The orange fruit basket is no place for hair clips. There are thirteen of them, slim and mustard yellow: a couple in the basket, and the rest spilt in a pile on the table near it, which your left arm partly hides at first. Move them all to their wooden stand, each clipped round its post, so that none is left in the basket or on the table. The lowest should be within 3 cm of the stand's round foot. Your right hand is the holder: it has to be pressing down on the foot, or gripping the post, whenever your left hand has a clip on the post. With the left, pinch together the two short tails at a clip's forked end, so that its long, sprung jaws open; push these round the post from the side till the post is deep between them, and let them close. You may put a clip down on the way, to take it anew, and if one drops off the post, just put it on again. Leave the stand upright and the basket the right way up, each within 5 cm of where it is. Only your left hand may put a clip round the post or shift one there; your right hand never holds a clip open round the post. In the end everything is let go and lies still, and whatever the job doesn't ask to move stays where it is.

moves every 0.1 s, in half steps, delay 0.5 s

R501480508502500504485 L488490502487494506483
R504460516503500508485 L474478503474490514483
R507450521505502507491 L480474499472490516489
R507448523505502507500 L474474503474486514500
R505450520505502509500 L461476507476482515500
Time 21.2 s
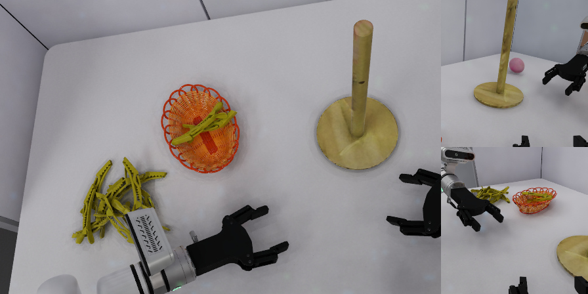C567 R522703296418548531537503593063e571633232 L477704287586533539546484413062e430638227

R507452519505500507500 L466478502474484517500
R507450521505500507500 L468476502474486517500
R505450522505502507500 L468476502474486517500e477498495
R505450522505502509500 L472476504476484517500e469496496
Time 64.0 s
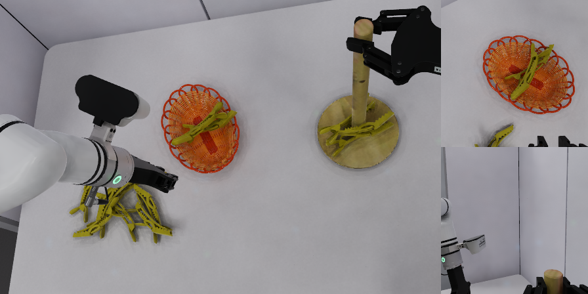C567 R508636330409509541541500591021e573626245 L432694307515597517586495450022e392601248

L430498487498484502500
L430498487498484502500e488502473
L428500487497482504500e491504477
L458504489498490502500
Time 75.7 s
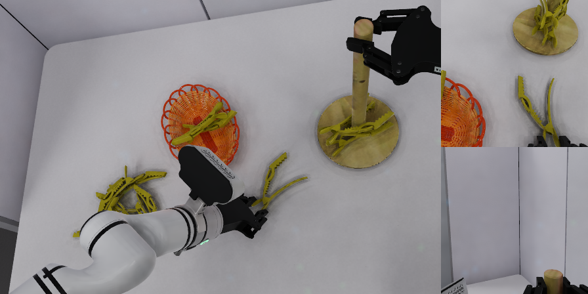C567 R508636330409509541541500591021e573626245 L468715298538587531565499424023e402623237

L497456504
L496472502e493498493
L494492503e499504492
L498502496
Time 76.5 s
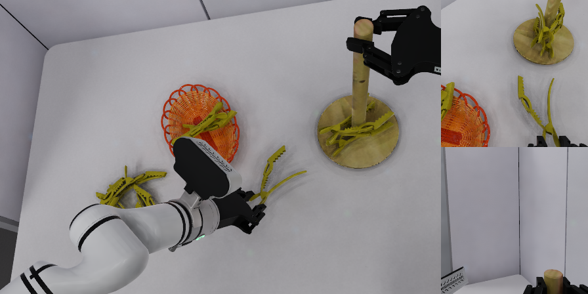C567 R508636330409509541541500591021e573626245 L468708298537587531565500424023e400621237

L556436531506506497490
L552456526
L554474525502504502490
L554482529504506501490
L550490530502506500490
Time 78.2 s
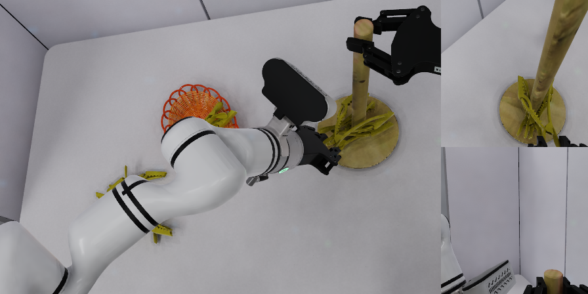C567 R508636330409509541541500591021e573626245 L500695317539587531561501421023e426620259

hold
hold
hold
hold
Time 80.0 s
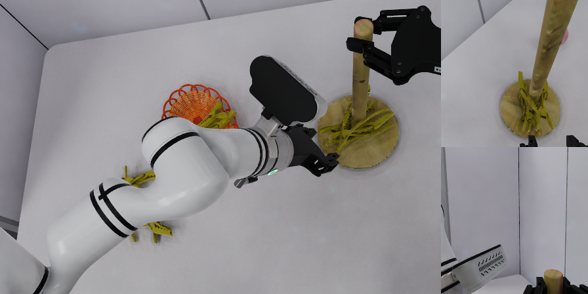C567 R508636330409509541541500591021e573626245 L497688314539587531561501421044e420618258

L427502483511522521500
L427502483511524519500e458490473
L427502483511524519500e458490469
L427502481509522519500
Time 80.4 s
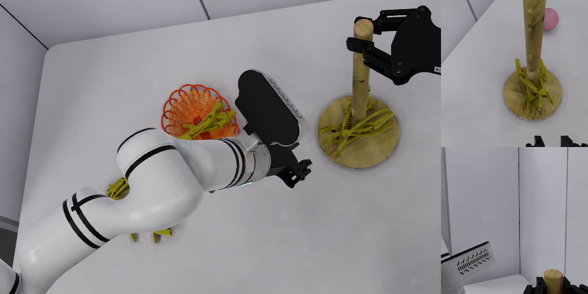C567 R508636330409509541541500591021e573626245 L487688311535588532547512413028e413616256

L429502481509524519500
L427500481509524519500
L429500481507524519500
L429500483507524519500
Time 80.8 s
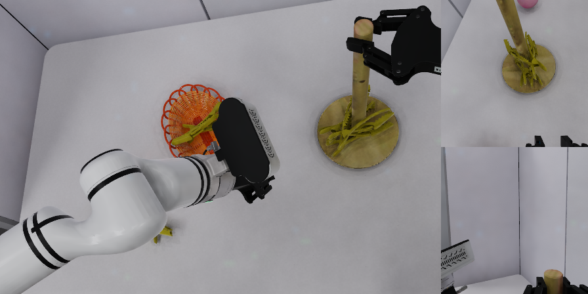C567 R508636330409509541541500591021e573626245 L473688307529590533528525407028e404613252

L431500481507524519500e465480466
L429502479507524519500e467480464
L429502479504522518500
L429500481505524520500
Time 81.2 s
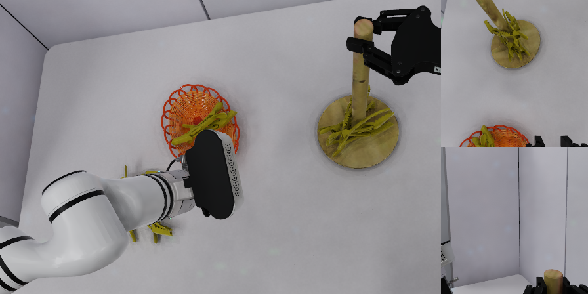C567 R508636330409509541541500591021e573626245 L459689303522591534506533406028e395608247

L431500481505524520500
L431500481505524520500
L429500481505524520500
L456498490504514512500e487486476
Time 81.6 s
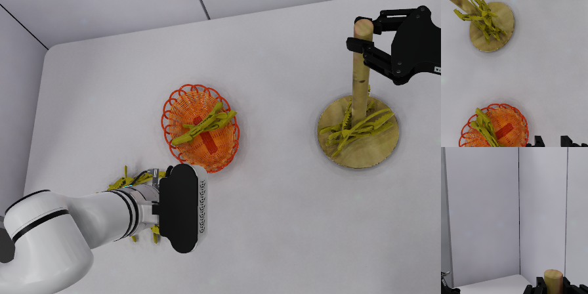C567 R508636330409509541541500591021e573626245 L445689299516592534483537409028e388602241

L462498491501512510500e489490477
L462500489501516510500
L458502485502514512500
L475500491501508506500
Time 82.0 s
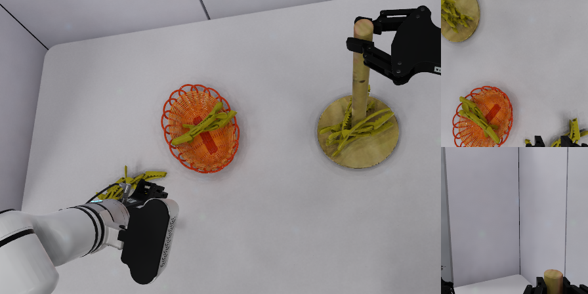C567 R508636330409509541541500591021e573626245 L431689294510593535461536415028e383595235

L481500494501506504500
L479500495501508506500
L475502493499508508500
L481500496501506506500
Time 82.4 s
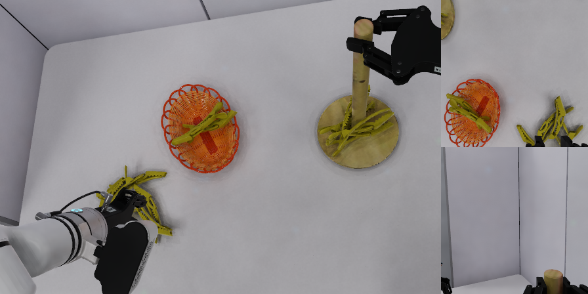C567 R508636330409509541541500591021e573626245 L423689292506593536449533421028e380591231

L485500496501504504500
L485500496501506504500
L487500496501506504500
L487500496
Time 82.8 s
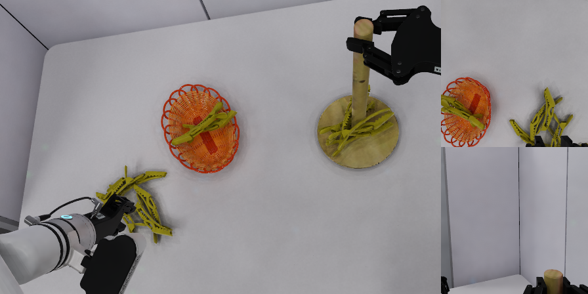C567 R508636330409509541541500591021e573626245 L418689291504593536442531424028e379588229

L490500497500504502500
L494500499
hold
hold
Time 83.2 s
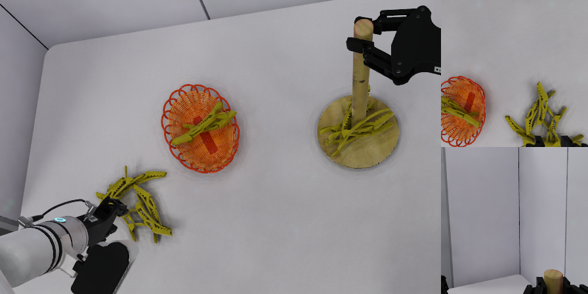C567 R508636330409509541541500591021e573626245 L416689290503593536439530427028e379587228

hold
L506504513496506515500
L512508529493514527500
L526506545493518527500
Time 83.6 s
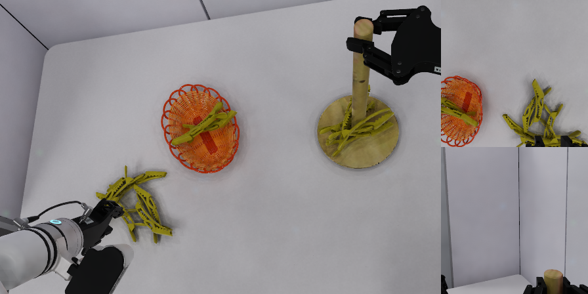C567 R508636330409509541541500591021e573626245 L414689290502593536437529428028e379586228

L524506543491518527500
L525506541489518528500
L527506539489518528500
L527506539487518526500
L527508537485518526500
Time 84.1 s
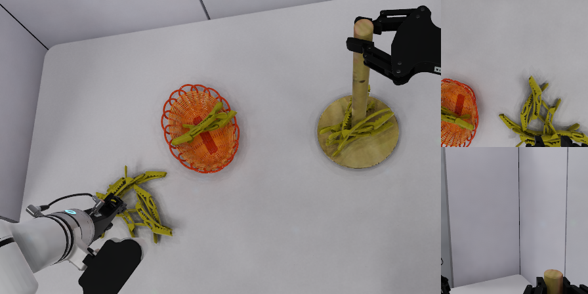C567 R508636330409509541541500591021e573626245 L414690293492594532430517431028e382589237

L521504521492510513500
L522504515492510513500
L509504519487512522500
L518502518492512513500
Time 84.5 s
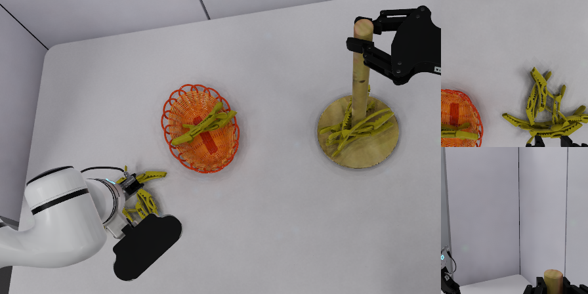C567 R508636330409509541541500591021e573626245 L416692300475593526420496440028e394594254

L518502512490510513500
L507504511486510520500
L516502512490510513500e553516517
L513504508488510514500
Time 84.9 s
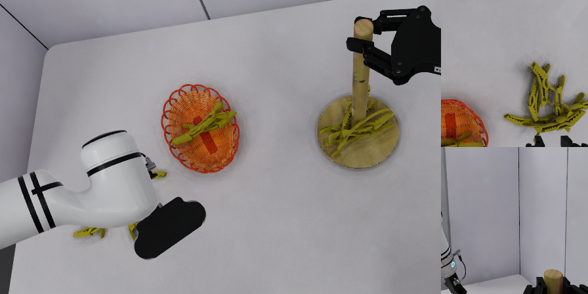C567 R508636330409509541541500591021e573626245 L418693305463591521417479448028e406596264

L507502509484512520500
L515502506488510514500
L515502504486510516500
L505502507481512523500
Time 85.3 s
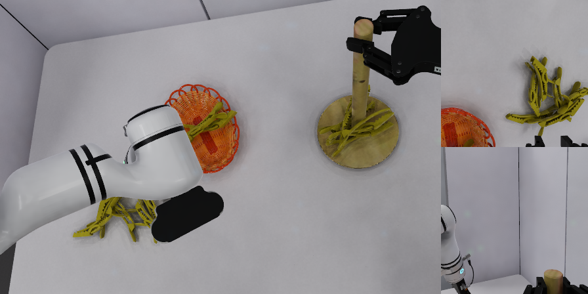C567 R508636330409509541541500591021e573626245 L420694308455588517417466455028e416598269

L515504504466536515500
L516504498453560508500
L504500499452562506500
L504500501452562506500
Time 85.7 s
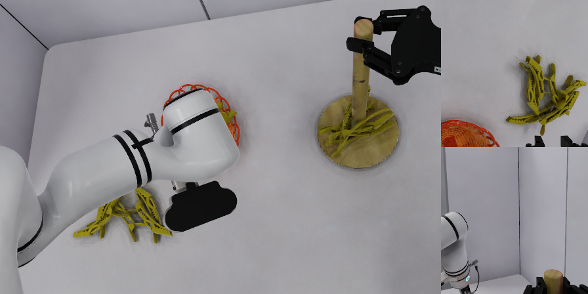C567 R508636330409509541541500591021e573626245 L421694310447584513418454466028e428600272

L502498504454562506500
L502498502454562506500
L502498502474534503500
L502500502496506501500e498508496
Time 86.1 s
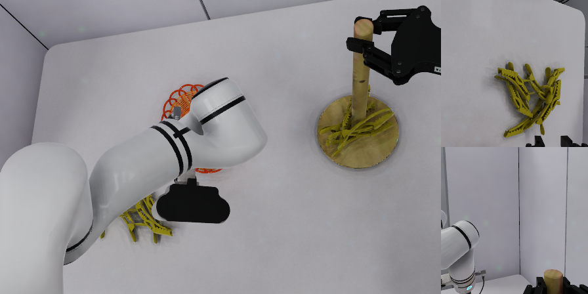C567 R508636330409509541541500591021e573626245 L421694310439579508422439510028e439602272

Le498508496
hold
hold
hold
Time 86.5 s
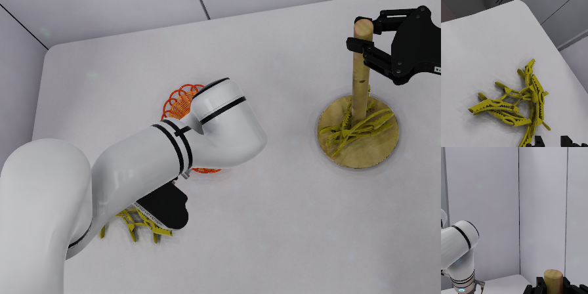C567 R508636330409509541541500591021e573626245 L422694310439579508440448561028e440601273

hold
hold
L481514494500502500505
L462528489500502498505
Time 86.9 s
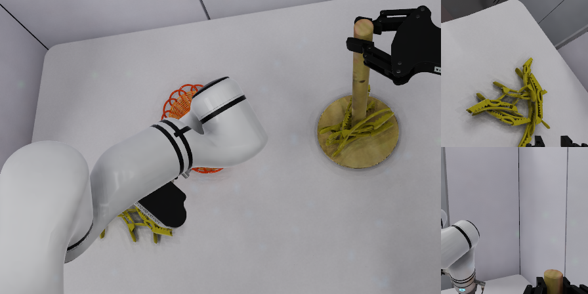C567 R508636330409509541541500591021e573626245 L422694311439579509441448562028e439602273

L448534485
L448534487
L454536490
L459536493
L469530498e488526483
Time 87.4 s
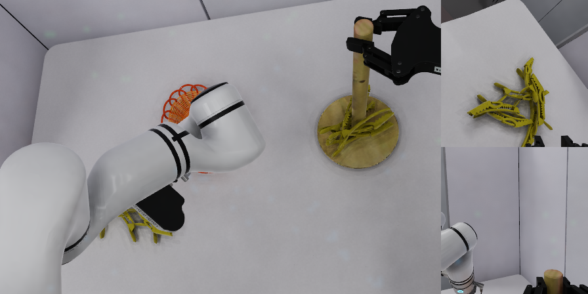C567 R508636330409509541541500591021e573626245 L421695310440579509442448563029e438602272

L480526499e496526484
L484522500
L486520500
L490514501
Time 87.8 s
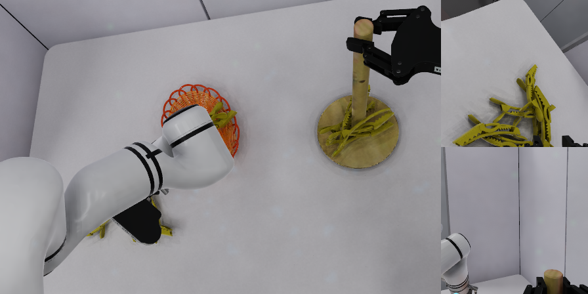C567 R508636330409509541541500591021e573626245 L410704308440580509441449563032e431606270

L492512499
L494506501500500500468
L496504501500500500468
L498502500500500500481
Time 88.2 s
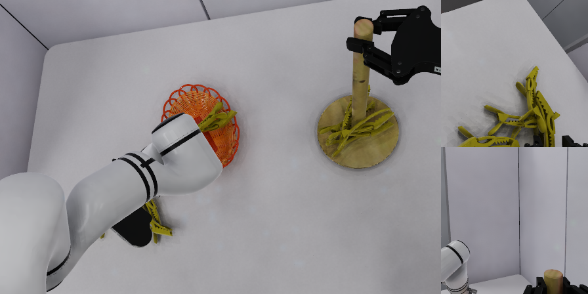C567 R508636330409509541541500591021e573626245 L406708308440579509441449562032e430610267

L498502500500500500488
L500502500500500500488
L500502500500500498488
L500492500
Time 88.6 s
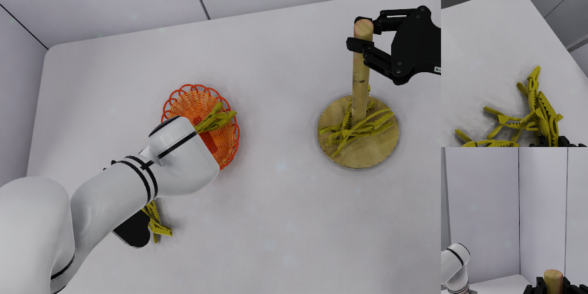C567 R508636330409509541541500591021e573626245 L405710308440580509441449562017e431611267

L502484500
L498452500
L496426501
L489446506
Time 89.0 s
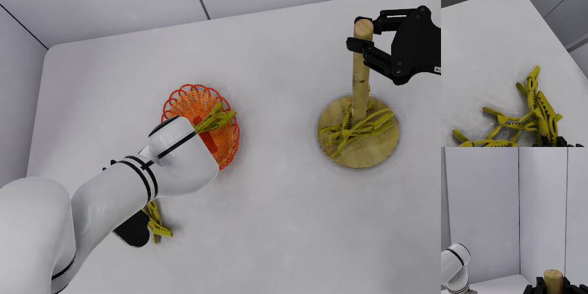C567 R508636330409509541541500591021e573626245 L404710308440579509441449562013e430611267

L489480507e492498499
Le501508496
hold
L496498499
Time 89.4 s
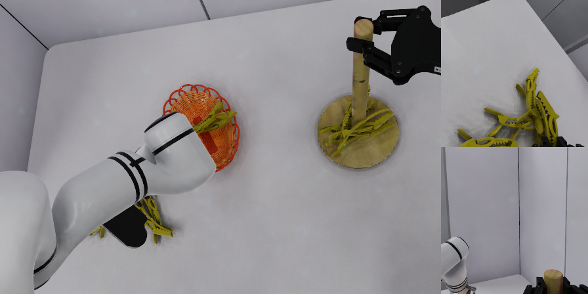C567 R508636330409509541541500591021e573626245 L406705307441581509441450563013e427608268

L496498501
hold
hold
L527498492505486491490
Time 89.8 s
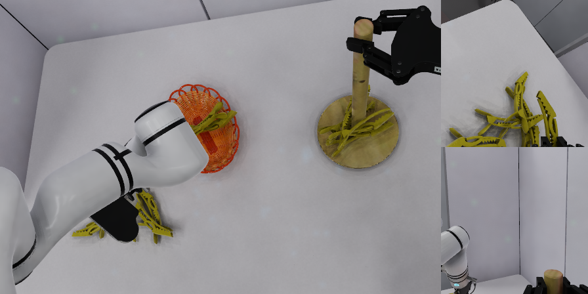C567 R508636330409509541541500591021e573626245 L405700308441580509441450563013e423605268

L555500487510474481490
L569500485509472477490
L563498486507470479490
L565500486507470479490
L567500485507470479490
L566500483505470479490
L564502484503468479490
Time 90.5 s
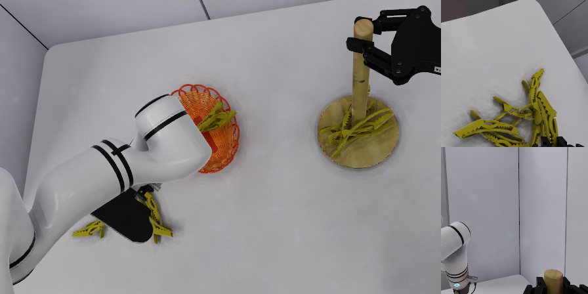C567 R508636330409509541541500591021e573626245 L412700306447585505429453552013e423605269

L567504485501468480490
L566504483501468480490
L568504483499468480490
L568506483497466480490
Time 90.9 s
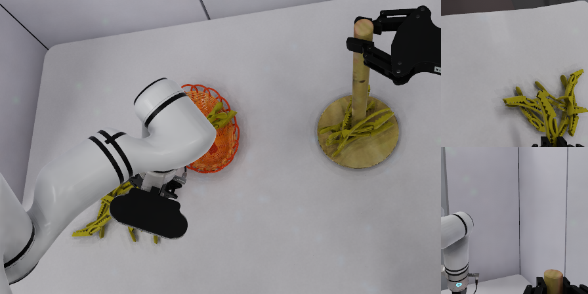C567 R508636330409509541541500591021e573626245 L426700303461592500412463530013e423604269

L566510483498466482490e515520492
L569510485498468482490e515522490
L564514480494466485490
L564516482494466483490
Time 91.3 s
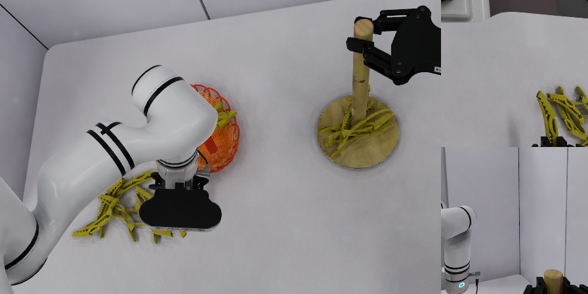C567 R508636330409509541541500591021e573626245 L439701300476597494403476506013e425605269

L566522483494466483490
L562528484492466483490
L549536486490466483490
L537542489490466485490
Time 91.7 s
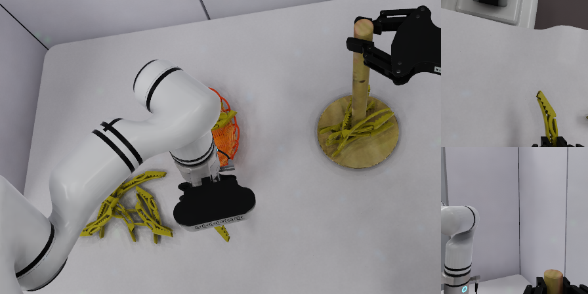C567 R508636330409509541541500591021e573626245 L453702297491599488402489481013e427608268

L519526493490450497490
L512508496489434509490
L506500501490430513490
L504500499492432513490
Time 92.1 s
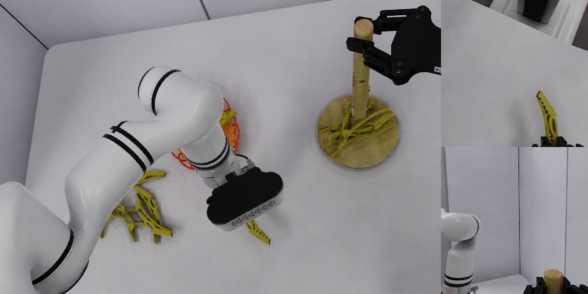C567 R508636330409509541541500591021e573626245 L465707294507598482410498457013e431612266

L500500500490432515490
L500500498490432515490
L502508500495464509490
L504516499
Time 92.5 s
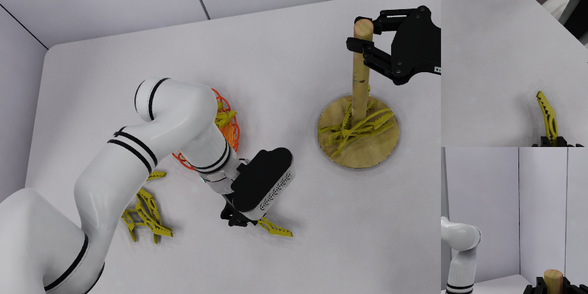C567 R508636330409509541541500591021e573626245 L468712293514597479436493423013e434614265

L502516500
L506510501
L504506501500500498516
L504502501500500498516
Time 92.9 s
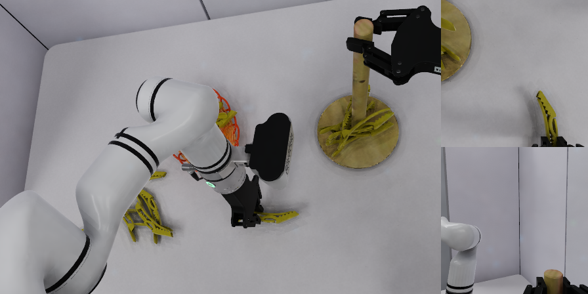C567 R508636330409509541541500591021e573626245 L468712293514597480481483403013e434614265

L504500501502498500512
L504500501
L486486502503496492530
L472470504508490485530
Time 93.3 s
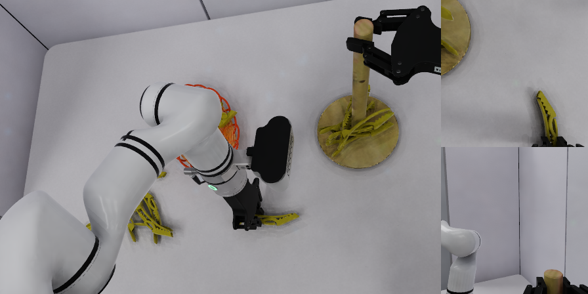C567 R508636330409509541541500591021e573626245 L468715293514597479482482403014e436615265

L452468502510482483519
L445470499509480479500
L443472499511480476500
L445472499511480476500
